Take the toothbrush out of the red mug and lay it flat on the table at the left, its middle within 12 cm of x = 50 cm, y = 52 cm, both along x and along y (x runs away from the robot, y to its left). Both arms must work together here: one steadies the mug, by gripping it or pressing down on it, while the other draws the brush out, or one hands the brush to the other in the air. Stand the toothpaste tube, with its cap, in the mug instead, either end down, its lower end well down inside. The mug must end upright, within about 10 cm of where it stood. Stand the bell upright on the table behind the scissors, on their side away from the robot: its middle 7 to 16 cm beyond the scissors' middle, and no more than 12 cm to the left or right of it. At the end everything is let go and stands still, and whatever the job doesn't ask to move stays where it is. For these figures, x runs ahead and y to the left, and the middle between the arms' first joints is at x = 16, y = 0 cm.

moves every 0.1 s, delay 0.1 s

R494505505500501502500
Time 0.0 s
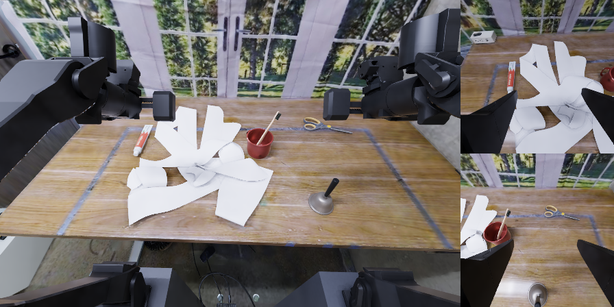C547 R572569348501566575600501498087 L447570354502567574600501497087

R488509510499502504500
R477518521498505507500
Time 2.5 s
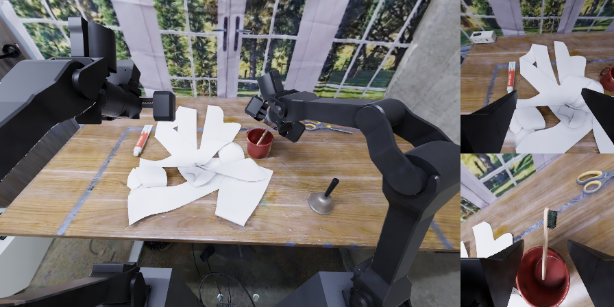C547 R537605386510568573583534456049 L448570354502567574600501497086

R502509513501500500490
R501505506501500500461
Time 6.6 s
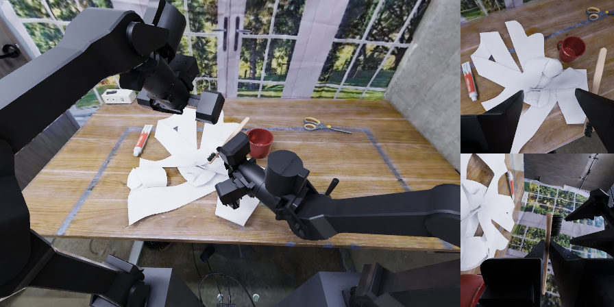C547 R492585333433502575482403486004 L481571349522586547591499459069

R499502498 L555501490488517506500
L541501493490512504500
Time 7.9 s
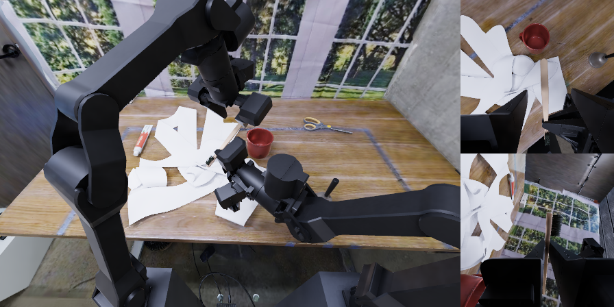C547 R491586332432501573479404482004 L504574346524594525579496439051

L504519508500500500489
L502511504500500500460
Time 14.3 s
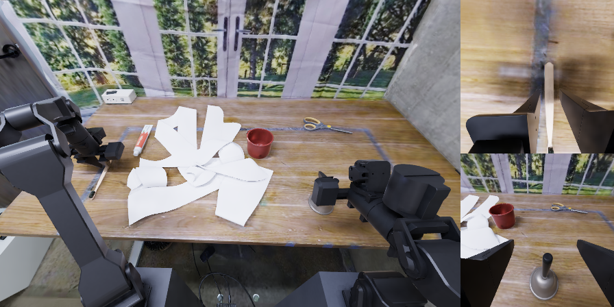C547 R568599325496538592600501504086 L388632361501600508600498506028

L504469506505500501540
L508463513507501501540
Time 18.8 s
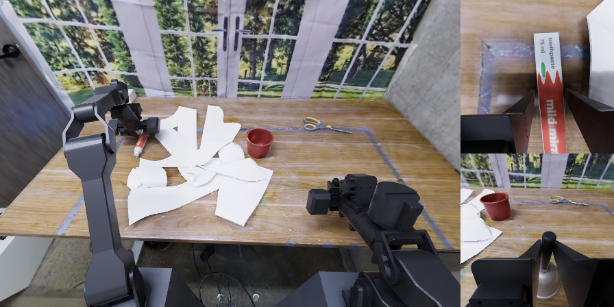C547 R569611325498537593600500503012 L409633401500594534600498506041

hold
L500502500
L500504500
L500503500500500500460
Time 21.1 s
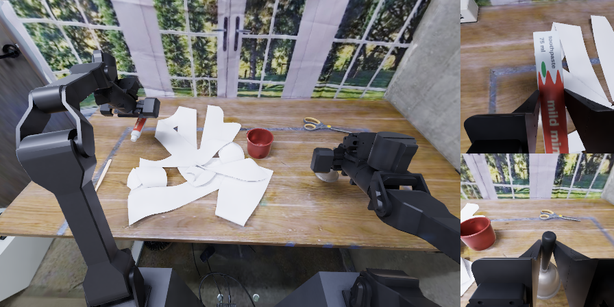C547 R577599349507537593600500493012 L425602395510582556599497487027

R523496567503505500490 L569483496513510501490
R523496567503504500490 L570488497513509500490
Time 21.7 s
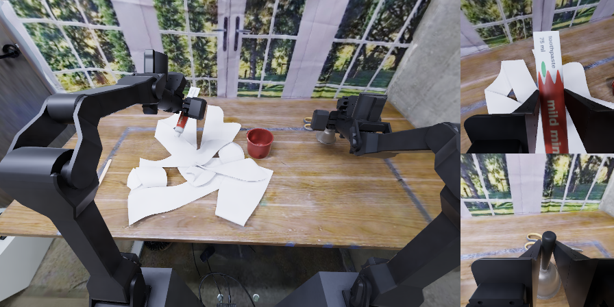C547 R591599390515532593599501484012 L467593392524565573594503466027

R523496566503503500490 L570488497513509494490
R522498566502502500490 L570488497512509494490
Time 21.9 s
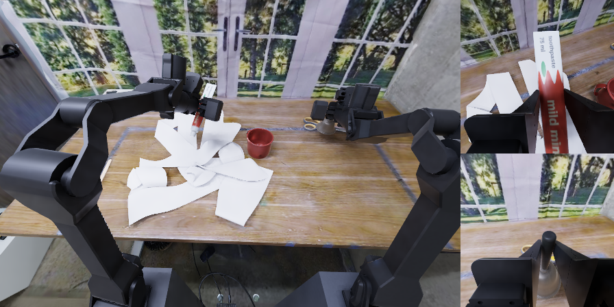C547 R596599403517531594598500482012 L481591392531557576592504460027

R522499567502502499490 L570487496512509493490
R520504563 L570488497511508492490
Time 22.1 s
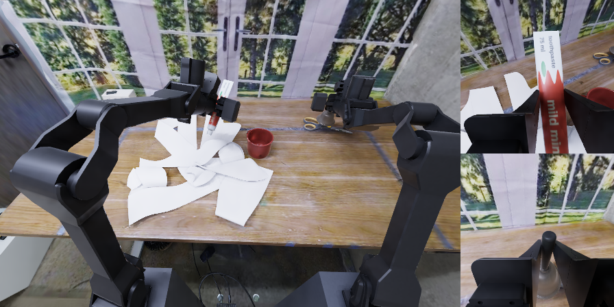C547 R601599416519530594598500480012 L495588391538549579589504455027

R520507559502501500490 L571488497511508491490
R514507544 L568491498510508490490
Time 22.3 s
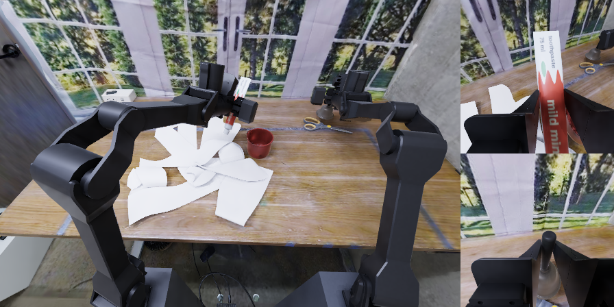C547 R605601429520530593598500479012 L510587391545541580587503450027

R511506531 L564492500509507490490
R505503516 L545502505506504493490
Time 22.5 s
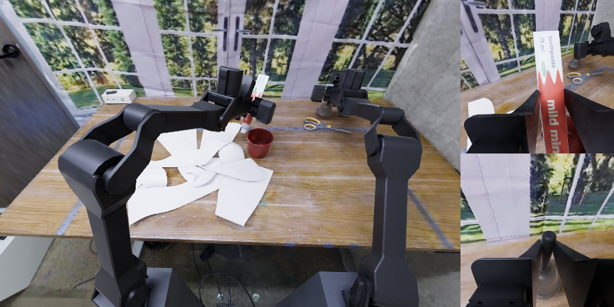C547 R608604437520529593598501479012 L523585390552532579584500445027

R501499505 L529509509503502496490
R499497500 L512507507
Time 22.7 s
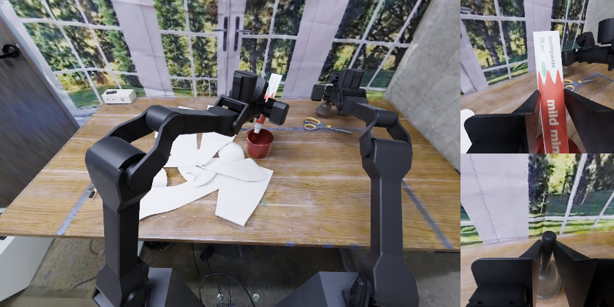C547 R609605440520530593598501479012 L532586391555527579582499443027

R499498501 L505502502
R499497501 L501497500
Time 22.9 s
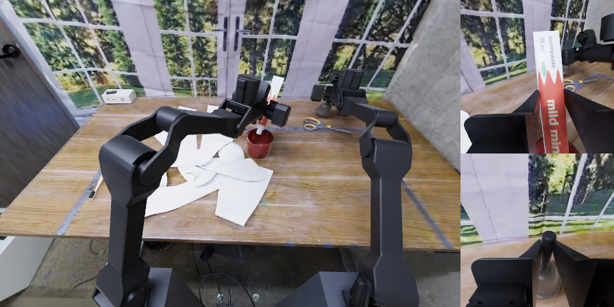C547 R609605440520530593598501479012 L534589393555527579582499443027

R500497500 L500498500
L500498500
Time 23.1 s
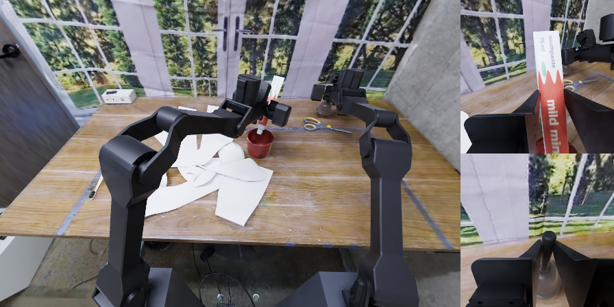C547 R609605440520529593598501479012 L534588393555527579582499443027

R499498500
R499497500 L500498500
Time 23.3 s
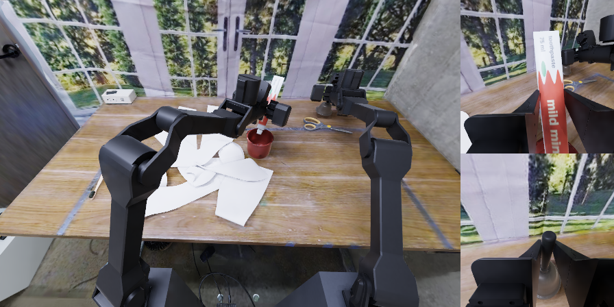C547 R609606440520530593598501479012 L534588393555527579582499443027

R499497501 L500498500
R501497501
R500495500
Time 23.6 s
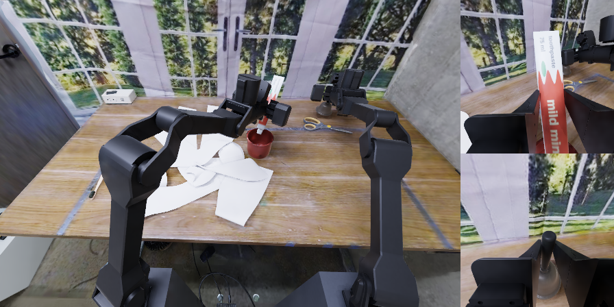C547 R609605440520529593598501479012 L534588393555526579582499443027

R499497500
hold
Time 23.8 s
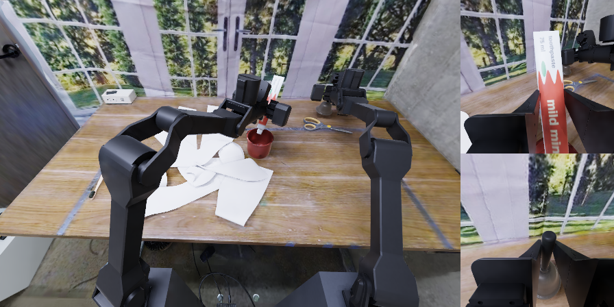C547 R609605440520529593598501479012 L534588393555526579582499443027

R499498500
R499497500
R499497500
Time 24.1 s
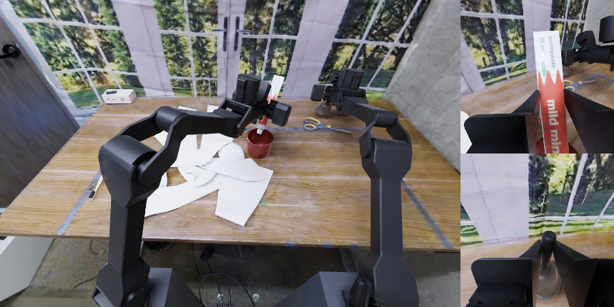C547 R609605440520530593598501479012 L534588393555526579582498443027

R499496501
R500497500
R499497500
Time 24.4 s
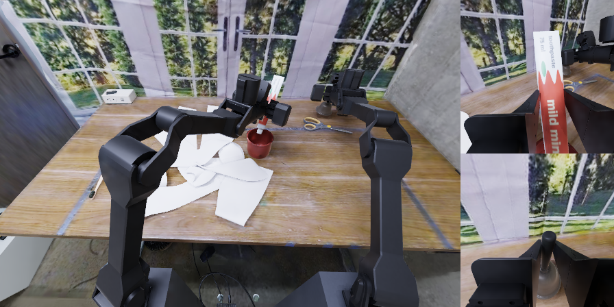C547 R609605440520530593598501479012 L534588393555526579582498443027

hold
R499497501
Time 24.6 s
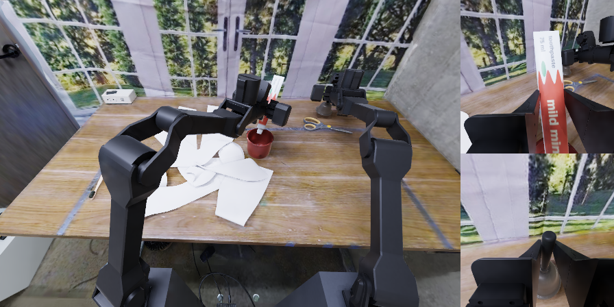C547 R609605440520530593598501479012 L534588393555526579582498443027

R500497500
R500497500
R500498500
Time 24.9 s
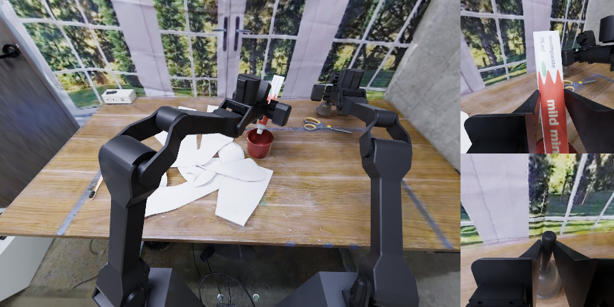C547 R609605440520530593598501479012 L534588393555526579582498443027

R499497501
R500497500
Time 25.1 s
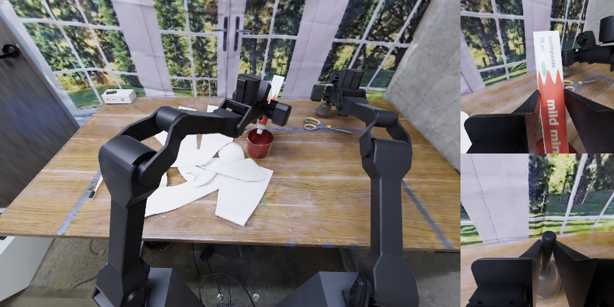C547 R609605440520530593598501479012 L534588393555526579582498443027

R500497500
hold
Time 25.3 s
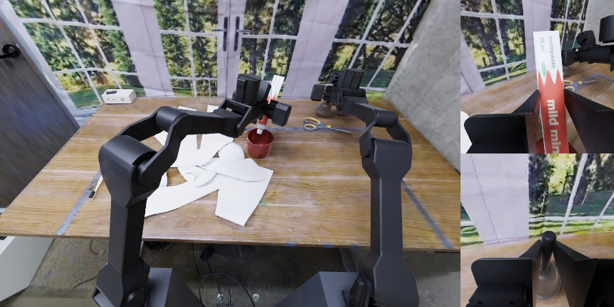C547 R609605440520530593598501479012 L534588393555526579582498443027

R499496501
R499497501
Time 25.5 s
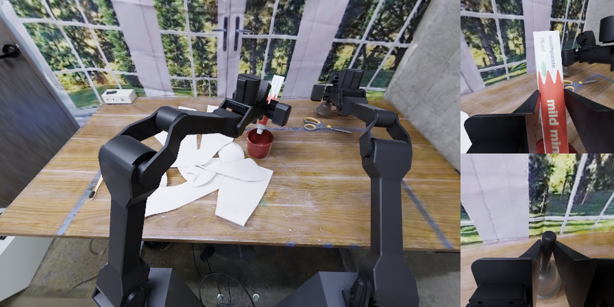C547 R609605440520530593598501479012 L534588393555526579582498443027

R500496500
R500498500
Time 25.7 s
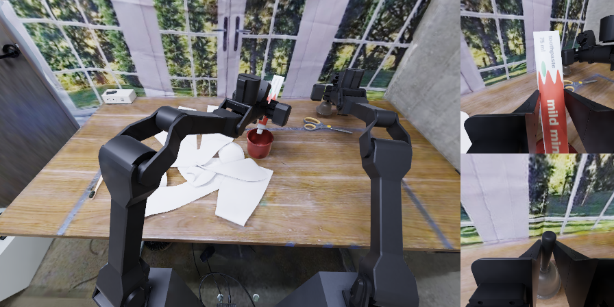C547 R609605440520529593598501479012 L534588393555526579582498443027

hold
R499496500
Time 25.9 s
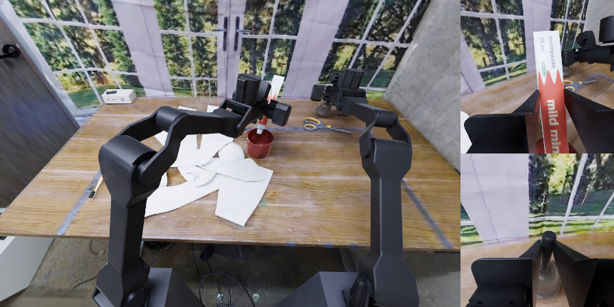C547 R609605440520530593598501479012 L534588393555526579582498443027

R499497500
R499500501 L499509500
R500502502 L499517499
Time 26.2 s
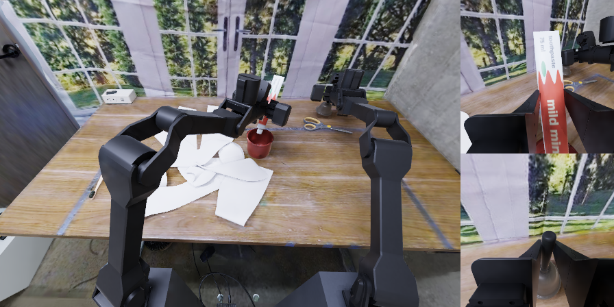C547 R609605440520530593598501479012 L534588393555526579582498443027

R501506502 L498530498
R500509503 L497539497
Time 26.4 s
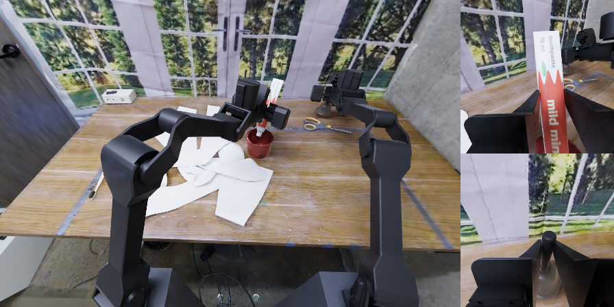C547 R609606440520529593598501479012 L533592392555526579582498443027

R500509503 L497539497
R500508503 L497535498
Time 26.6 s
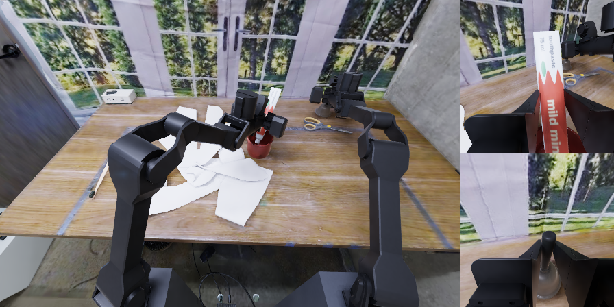C547 R609609441520530593598501479012 L533600391555526579582498443027

R500506502 L499527498
R500504502 L499519498
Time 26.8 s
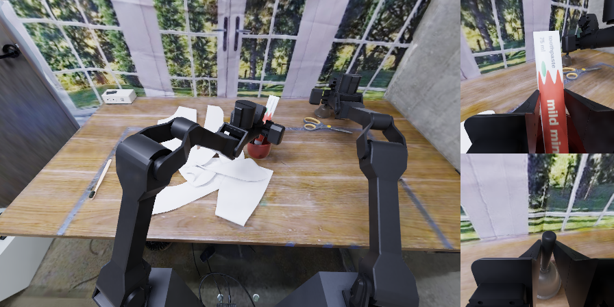C547 R609610441520529594598501479012 L532607391555526579582498443027

R500504501 L499509499
R500502500 L499503500
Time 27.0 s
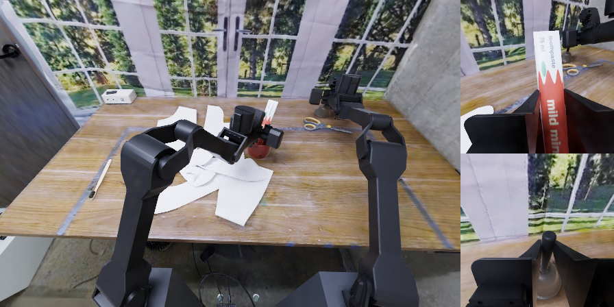C547 R609610441520528594598501479012 L532610390555526579582498443027

R499502500500499500520 L500501500500500500520
R499503500500499500520 L500501501501500500520
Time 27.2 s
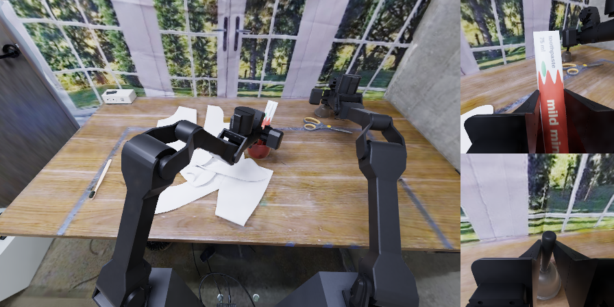C547 R609610441520528594598501479013 L532610390555526579582498443027

R500502500500500500518 L500501500500500500519
hold
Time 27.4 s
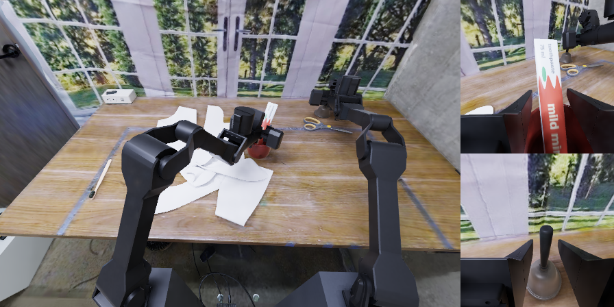C547 R609611441519528594598501479033 L532610390555525579582498443047

hold
hold
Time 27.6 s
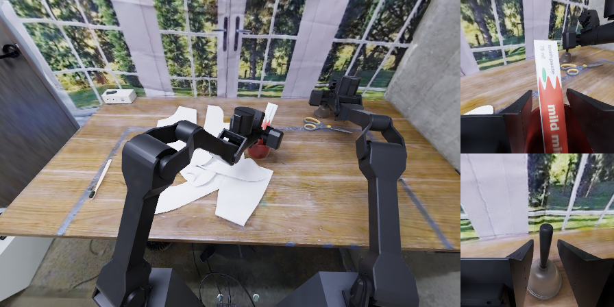C547 R609612441519529594598501479032 L532610390555526579582498443046

hold
hold
R498494491500500500540 L496492493500500500534
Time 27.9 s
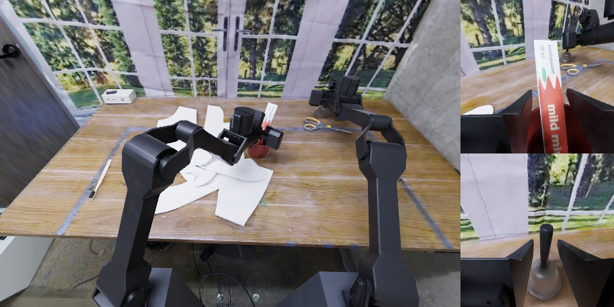C547 R609611441520529594598501479032 L532610390555526579582498443046

R496489482499500500540 L491486485500500500534
R493478467500500500534 L483473473500500500520
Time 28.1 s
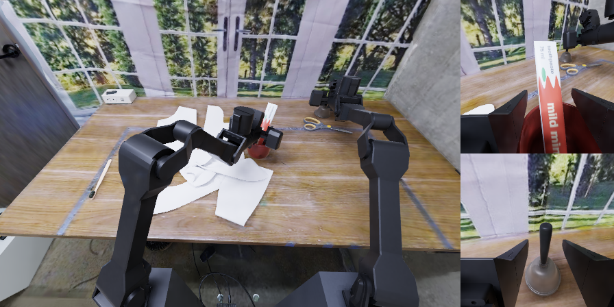C547 R609610439520529594598501479057 L531608388555526579582499443070

R491471456500500500512 L478465464
R491474460 L480469468
